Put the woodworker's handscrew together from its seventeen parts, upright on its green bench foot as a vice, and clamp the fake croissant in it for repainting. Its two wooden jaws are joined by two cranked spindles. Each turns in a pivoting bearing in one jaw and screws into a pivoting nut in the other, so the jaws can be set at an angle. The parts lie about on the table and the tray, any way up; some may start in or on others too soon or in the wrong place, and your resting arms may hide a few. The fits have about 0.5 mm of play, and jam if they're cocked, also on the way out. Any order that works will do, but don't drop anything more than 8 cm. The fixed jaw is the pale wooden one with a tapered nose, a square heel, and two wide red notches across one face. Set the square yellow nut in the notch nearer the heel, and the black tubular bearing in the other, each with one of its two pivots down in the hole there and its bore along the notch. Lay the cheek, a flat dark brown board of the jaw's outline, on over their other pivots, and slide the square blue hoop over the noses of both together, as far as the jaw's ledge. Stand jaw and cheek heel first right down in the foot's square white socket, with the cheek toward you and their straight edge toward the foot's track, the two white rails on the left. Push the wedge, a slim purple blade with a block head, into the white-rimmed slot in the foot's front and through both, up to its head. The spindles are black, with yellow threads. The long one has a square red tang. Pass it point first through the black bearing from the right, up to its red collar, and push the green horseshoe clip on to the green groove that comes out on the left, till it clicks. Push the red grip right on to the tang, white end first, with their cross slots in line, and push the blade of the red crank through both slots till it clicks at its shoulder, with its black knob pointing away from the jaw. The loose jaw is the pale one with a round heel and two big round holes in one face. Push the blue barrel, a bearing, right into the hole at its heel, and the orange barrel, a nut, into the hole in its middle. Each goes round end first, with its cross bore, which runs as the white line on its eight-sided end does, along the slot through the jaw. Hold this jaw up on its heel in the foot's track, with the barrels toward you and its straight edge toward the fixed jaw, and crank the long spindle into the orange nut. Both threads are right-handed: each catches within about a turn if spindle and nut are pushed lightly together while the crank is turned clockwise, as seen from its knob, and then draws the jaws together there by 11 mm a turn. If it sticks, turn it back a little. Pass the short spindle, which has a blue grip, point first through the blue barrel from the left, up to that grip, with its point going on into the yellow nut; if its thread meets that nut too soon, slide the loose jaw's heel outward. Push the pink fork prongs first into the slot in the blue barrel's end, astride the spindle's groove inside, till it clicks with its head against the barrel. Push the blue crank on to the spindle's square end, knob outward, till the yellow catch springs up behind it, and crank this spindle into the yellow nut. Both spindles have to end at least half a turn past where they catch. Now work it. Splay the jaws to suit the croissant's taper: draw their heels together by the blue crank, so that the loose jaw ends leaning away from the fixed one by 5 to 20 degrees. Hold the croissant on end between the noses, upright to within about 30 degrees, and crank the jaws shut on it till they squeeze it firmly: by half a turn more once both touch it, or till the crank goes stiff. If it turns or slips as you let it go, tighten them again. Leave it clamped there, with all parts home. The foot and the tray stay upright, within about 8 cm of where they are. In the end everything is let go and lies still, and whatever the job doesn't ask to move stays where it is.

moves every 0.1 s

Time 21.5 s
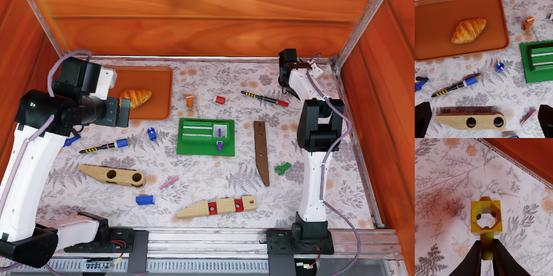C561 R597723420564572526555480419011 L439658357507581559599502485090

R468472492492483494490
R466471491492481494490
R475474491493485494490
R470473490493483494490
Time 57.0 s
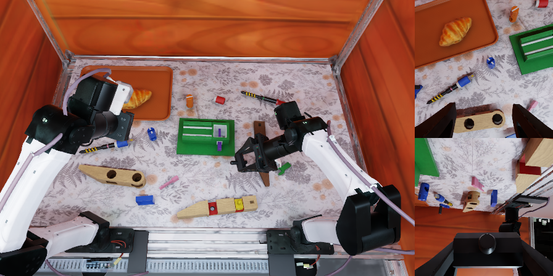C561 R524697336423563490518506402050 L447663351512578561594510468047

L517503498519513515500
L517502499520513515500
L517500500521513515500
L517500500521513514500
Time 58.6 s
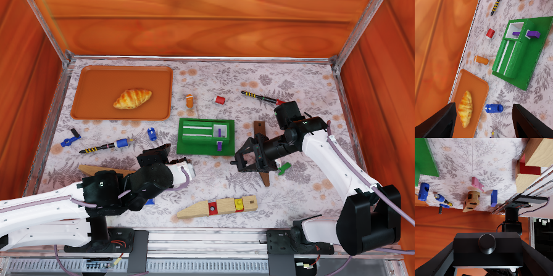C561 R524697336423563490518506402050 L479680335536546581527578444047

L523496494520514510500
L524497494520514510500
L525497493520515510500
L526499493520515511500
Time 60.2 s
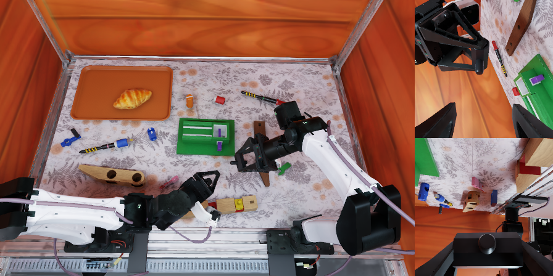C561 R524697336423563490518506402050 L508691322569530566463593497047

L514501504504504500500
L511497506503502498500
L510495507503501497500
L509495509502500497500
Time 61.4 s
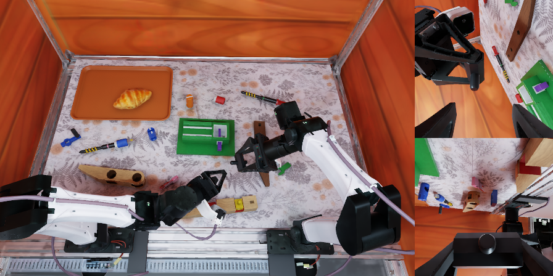C561 R524697336423563490518506402050 L512693325571530564461592501047

L504491503501499497500
L502494501
L500498501
hold
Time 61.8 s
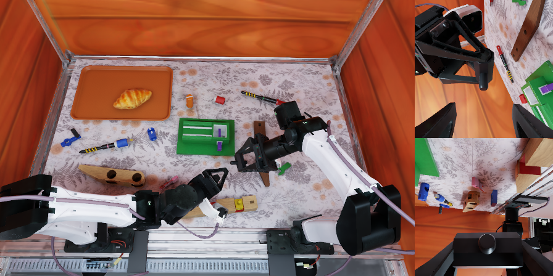C561 R524697336423563490518506402050 L513691325571528564463593501047

hold
L503501506
L507502510500499499500
L512504515
L514504515
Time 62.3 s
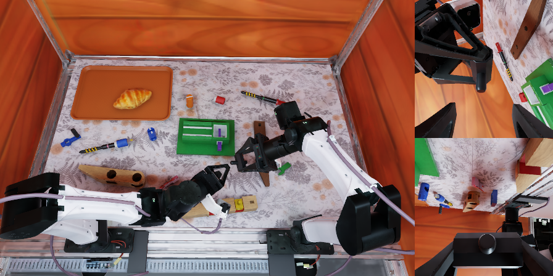C561 R524697336423563490518506402050 L514692329570528566463593500047

L515502514
L511499507
L511499504
L510501503500502499500
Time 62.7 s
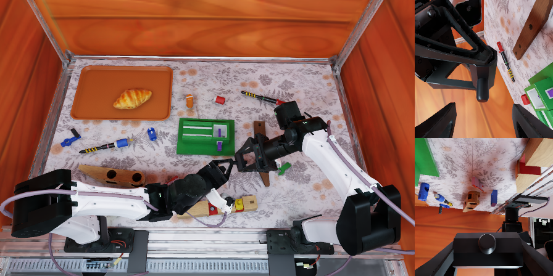C561 R524697336423563490518506402050 L518693333569527567463593500047

L509502505
L508503505
L506502503
L507502503
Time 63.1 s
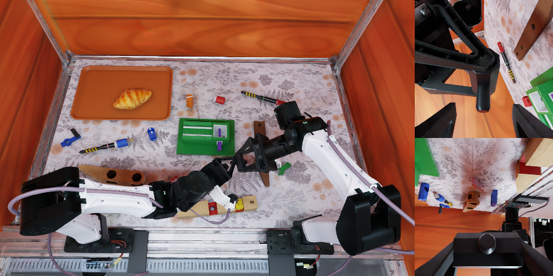C561 R524697336423563490518506402050 L520694335569527567463593500047

L508503503
L507503503
L505502501
L503501499
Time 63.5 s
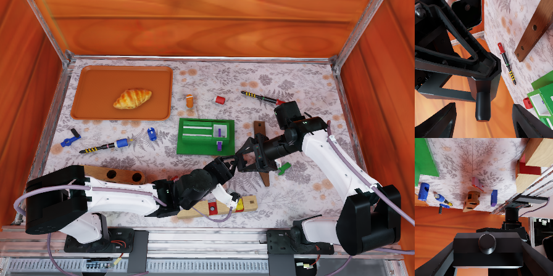C561 R524697336423563490518506402050 L521694337569527567463593500047

L502500498
L502501498
L501501498
L501501498
hold
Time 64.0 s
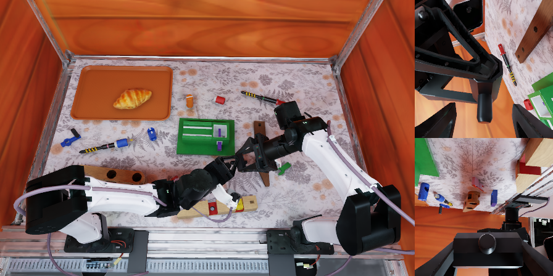C561 R524697336423563490518506402050 L522694336570527566464593501047

hold
hold
L500501500500500500460
L500501500500500500460
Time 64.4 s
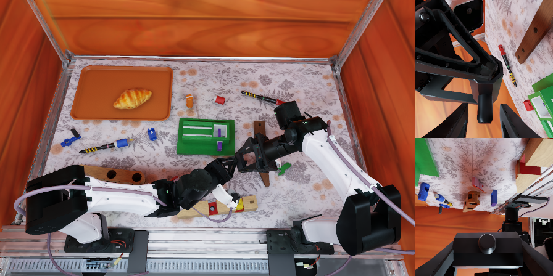C561 R524697336423563490518506402050 L522694336570527566464593501019

L500501500500500500474
L500500500500500499490
L500500500500500499490
L500501500500500500490
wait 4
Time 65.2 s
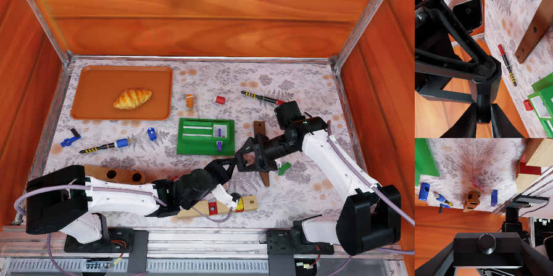C561 R524697336423563490518506402050 L522694336570527566464593501011

R500500500500500500514
R500500499500500500511
R500500500500500500510
hold
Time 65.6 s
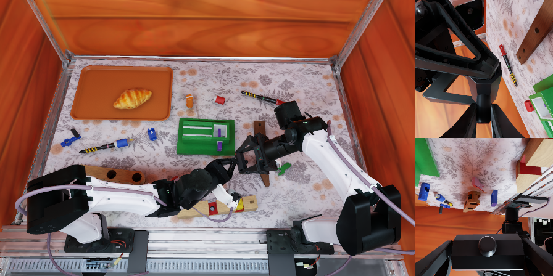C561 R524697336423563490518506402061 L522694336571526566464593501011

L499502499
L499502499
L499502500
L499502500
L499502499
L499502499
hold
L499502500
L499502500
hold
hold
L499502499
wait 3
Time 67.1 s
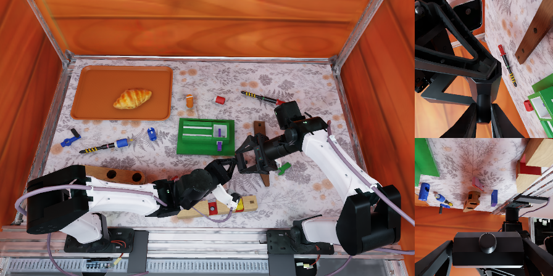C561 R524697336423563490518506402061 L522695336570527566464593501011

R504497500 L498501498499500502490
R509493501 L498502497499500504490
R519485501 L495504493498500510490
R528478500 L494503490497500514490
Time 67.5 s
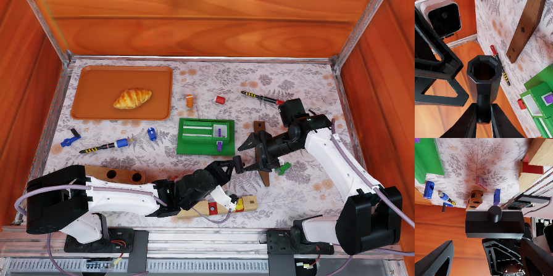C561 R527693338423563493516509402061 L521698335568534565456590499011

R531478499501497499500 L493501486496500518490
R529483494502494498500 L492499484496500520490
R522494492506490495500 L488502485496498523490
R517501493510488493500 L484507485495497525490
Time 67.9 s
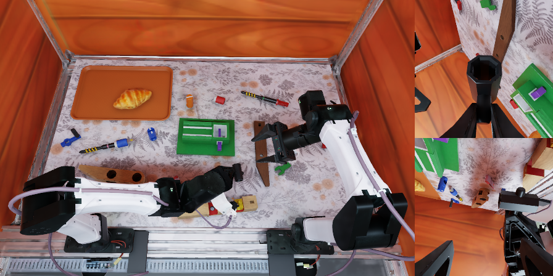C561 R535686341424564498517517403061 L521699331563548561442581498011

R514505496514486492500 L481510485495497526490
R513506499518487491500 L479513485495496527490
R514505501521487491500 L478517485495496529490
R514503503523487490500 L478520485495496530490
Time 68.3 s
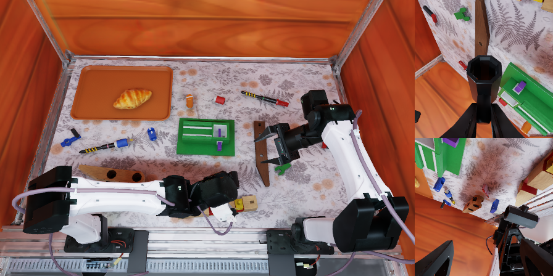C561 R538686340429570501531532411061 L518700325550566557423563494011

R514503506525487490500 L476521485496497531490
R514505509526487490500 L474519485496497531490
R514506511527487490500 L474517485497497531490
R515508511527487490500 L473515485497497531490
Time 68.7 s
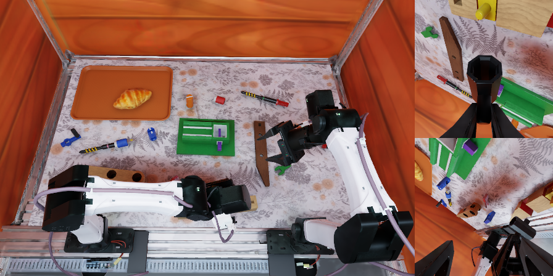C561 R541685342433574511543550425061 L515705319531579552409541492011

R514509510526487490500 L472515485497497531490
R514509511526488490500 L471514485497498532490
R514508512527487490500 L471516486497498530490
R514507513527487489500 L472518486497498528490
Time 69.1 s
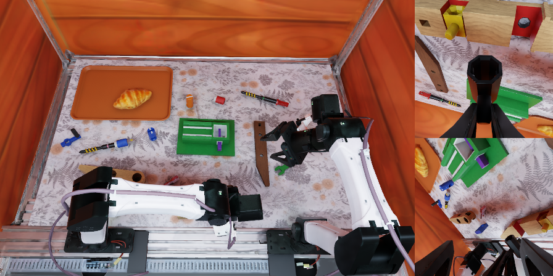C561 R544686344437574522554563444061 L513708315511586549402519490011

R514507514528487489500 L474523489497498522490
R513507514528487489500 L478525492498499517490
R514506514528487489500 L481522495499499512490
R514505515528487489500 L484520496500499510490
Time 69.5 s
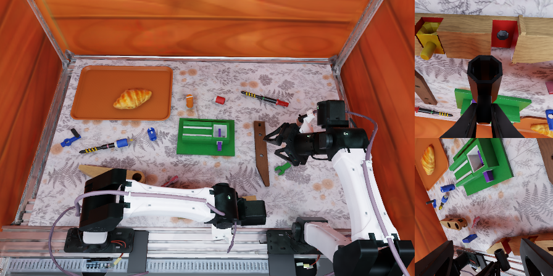C561 R547686346439572533564569467061 L510713313502588547401508490011

R513504516529487489500 L485517496500499509490
R513504515529487489500 L487514497500499508490
R512503515530487489500 L488511497500499507490
R511501515530486489500 L489510497501499506490
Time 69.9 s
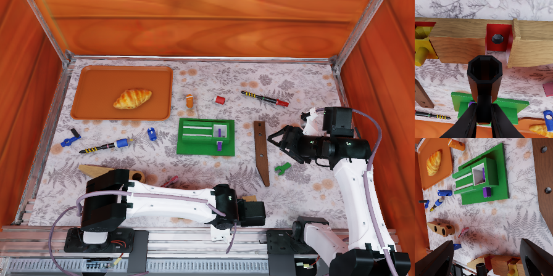C561 R551688348442568544572568490061 L509715313501588547401506489011

R509500515530485490500 L489510497501499506490
R508499515530485491500 L489509497501499506490
R508498514531484491500 L490507498501500506490
R507497514531484491500 L492504500501500505490
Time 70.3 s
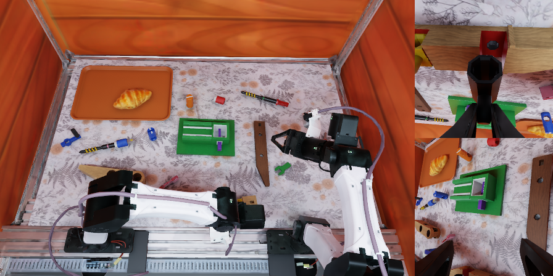C561 R554689351442561554577562513061 L508717312498588547401504489011

R506495513532484491500 L492501501501500504490
R506495513532484490500 L493500501501500503490
R506495512532484490500 L495499501
R506494512532484490500 L497499501
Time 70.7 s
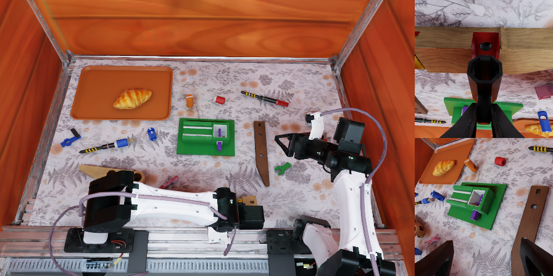C561 R557689354440551561579550536061 L507718312496588547401501489011

R505495511532483490500 L499498501
R505495511532483490500 L500498502
R505496510531484491500 L500498501
R505498510530484491500 L501499501
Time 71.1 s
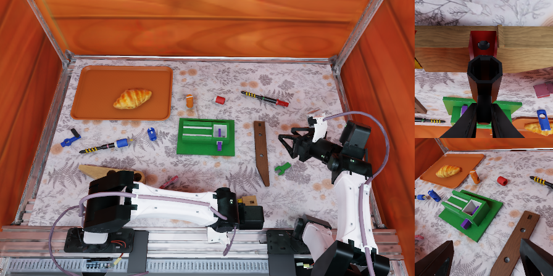C561 R560687357436540565577532556061 L506717312495588547401501489011

R503499507524487493500
R503498507524487493500
R503499506524487493500
R503501505519490494500
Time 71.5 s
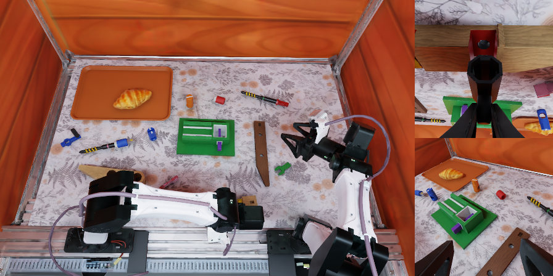C561 R562687359432531566572515568061 L506717312495588548401501489011

R502502503516491495500
R501501502514492496500
R501503501511494497500
R500505500507496498500
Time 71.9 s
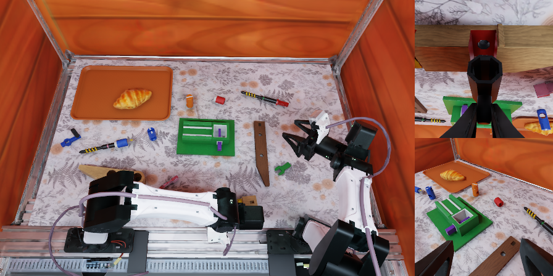C561 R562686360429527565569505572061 L506717312495588548401501489011

R499505499505497499500
R500505499503497500500
R500505499503497500500
R500505499
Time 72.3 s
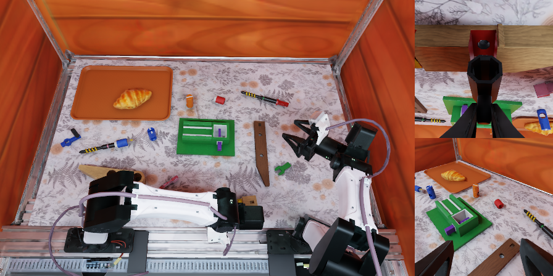C561 R562686360428525565568502574061 L506717312495588548401501489011

R500504499
hold
hold
hold
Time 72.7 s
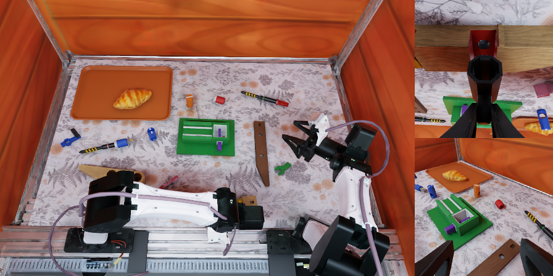C561 R562687360427524564566501575061 L506717312495588548401501489011

hold
L501502502
L502505503502500500490
L502506503
L502506503
L502506502
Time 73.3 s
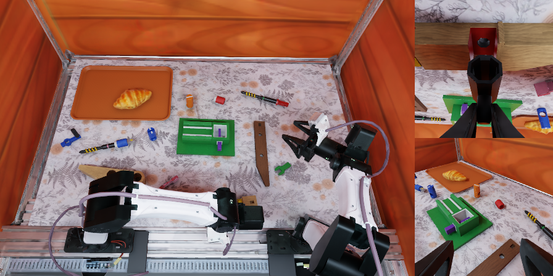C561 R562687360427524564566501575061 L506717313495587549401501489011

L502506502
L502506501
L502505501
L502503501
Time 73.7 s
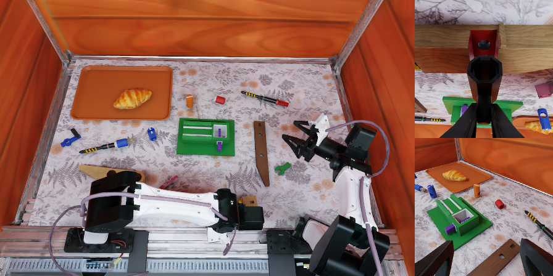C561 R562687360427524564566501575061 L506718313495587549401500489011

L502501501
hold
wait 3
L499503500
L499506500
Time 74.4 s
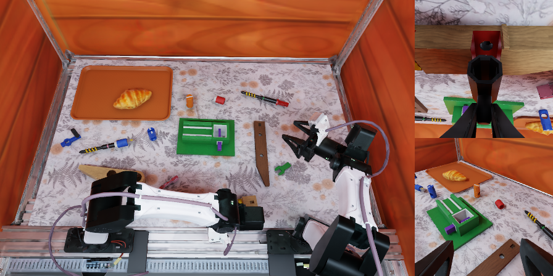C561 R562687360427524564566501575061 L507719313495587549401501489011

L499508500501500500490
L500506500
L501503500
hold
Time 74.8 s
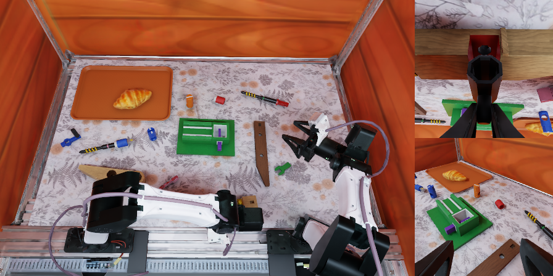C561 R562687360427524564566501575061 L506721313495587550401501489011

hold
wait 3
L500503499
L500506499
L500508499
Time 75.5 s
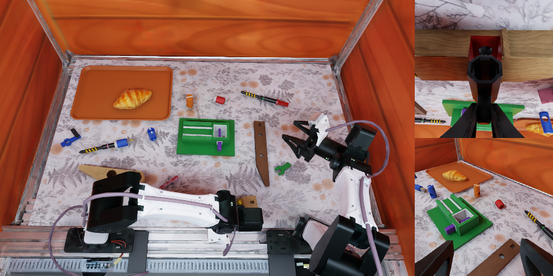C561 R562687360427524564566501575061 L507721314495587550401501489011

L500508499
L501506499
L502503499
L502501499
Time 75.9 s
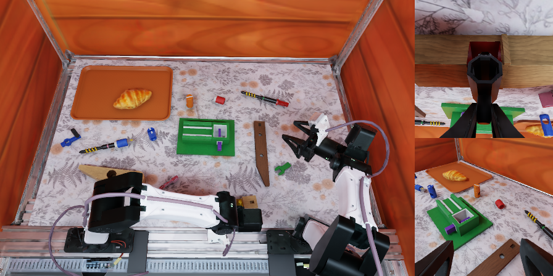C561 R562687360427524564566501575061 L507723313495587550401501489011

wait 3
L500503500499500500490
L500506500
L500509500
L500511500
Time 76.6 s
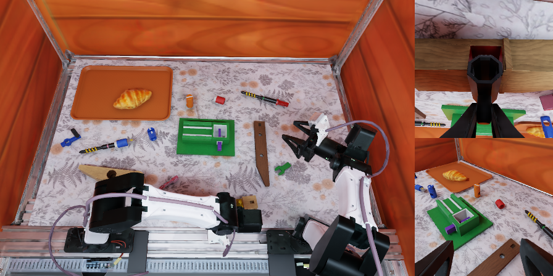C561 R562687360427524564566502575061 L507725313495587550401501489011

L500509500
L500509500
L500508500
L500507500
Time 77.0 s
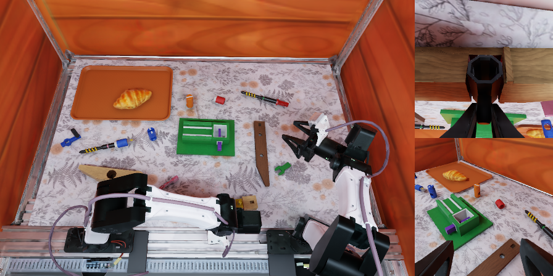C561 R562687360427524564566502575061 L507727313495587550401501489011

L500505500
L500502500
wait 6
L500501500499500499528
L500501500499500499528
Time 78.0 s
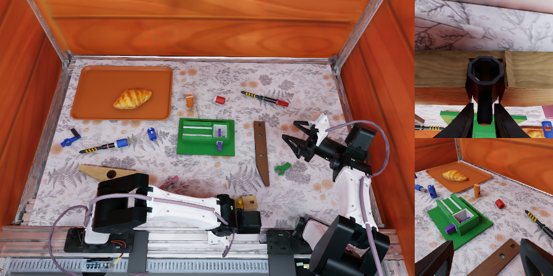C561 R562687360427524564566502575061 L507728313496587550401501489027

L500501500499500499521
L501498499
L501498499
L500498499
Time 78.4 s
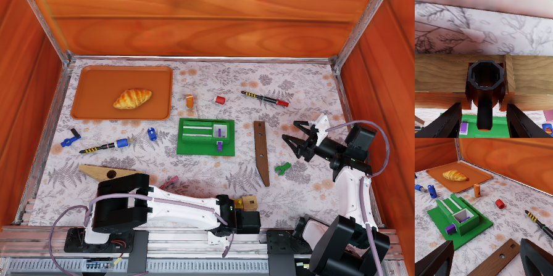C561 R562687360427524564567502575061 L507729313496587549401502489038

L500497499
L500497500
L500498500
L500498500
L500498499
L500498499
L500498499
L500498500
L500498500
L500498500
L500498499
L500498499
L500498499
L500498500
L500498500
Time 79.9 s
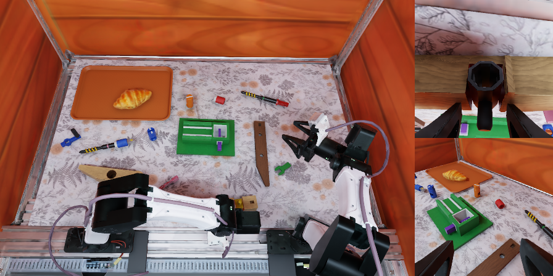C561 R562687360427524564567502575060 L507729313496587549401502489038

L500498501
L500498501
L500498501
L500498501
L500498501
L500498501
L500498501
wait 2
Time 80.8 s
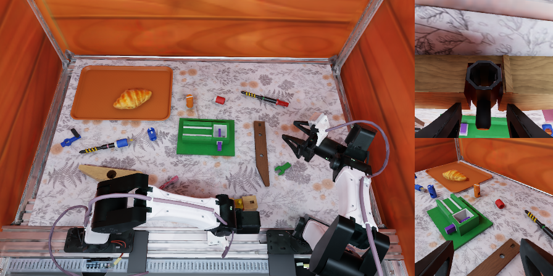C561 R562687360427524564567502575060 L507729313496587549401501489038

hold
R502500501498502499500 L501494498
R504501501497505499500 L501490495
R508501502493510497500 L502481492501498499500
R512499503491514496500 L503474488501497498500
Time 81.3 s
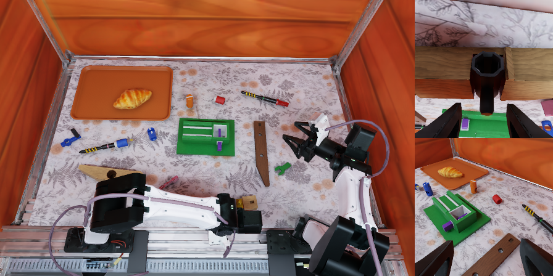C561 R563689360431529567571504571060 L508725312497587549401502489038

R516498503489518494500 L506474490502493495539
R518496504487520493500 L506478495503488492539
R520496504486522493500 L508485503503483489520
R520498503485522493500 L509490509504480486500
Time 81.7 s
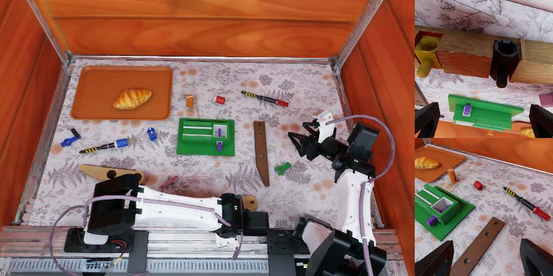C561 R569689361445540573582507557060 L511718310500587549402510481076

R519500502485522494500 L512491512505478484500
R520500502485523494500 L514492514505477483500
R521500502485523493500 L517492516506476482500
R522498502486524493500 L518494518506475482500
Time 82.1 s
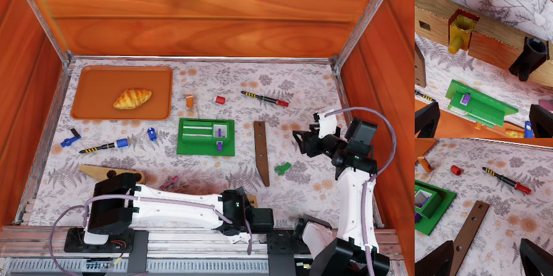C561 R574690361466557574593509536060 L516712312506585552412529462076

R523497503486524492500 L517497519506475483500
R523499503486524492500 L517501518505475484500
R523500503486524493500 L517504518505475485500
R523501502486524493500 L517505518505475485500
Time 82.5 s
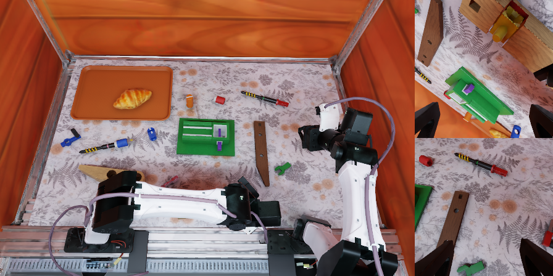C561 R579691362485570570599506515060 L522707316509582556429545445076

R520500501489520494500 L517504519506475484500
R517498501492516495500 L517504519506475484500
R512497500496511496500 L517504519506475484500
R507495501499507497500 L517504519506475484500
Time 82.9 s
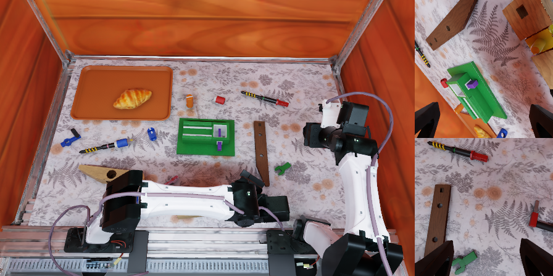C561 R583692362497577563600503501060 L527704320510579561452558434076

R503493502501504498500 L517504519506475483500
R501492504502502498500 L517504520506475483500
R501491505503501499500 L517504520505474483500
R500490505503501499500 L518505520505474483500
